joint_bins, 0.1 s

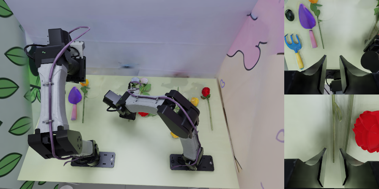R joints 60 112 74 -42 26 68, 228 74 17, 46 -8 -89, -19 -98 -1, 26. L joints 10 79 95 -78 5 9, 268 269 269, 48 0 -88, 0 -100 0, 26. Camera -157 0 870, 52 1 -86, 3 -100 0

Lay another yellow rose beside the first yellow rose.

128 126 131 123 128 128 75 125 127 127 128 128 128 76
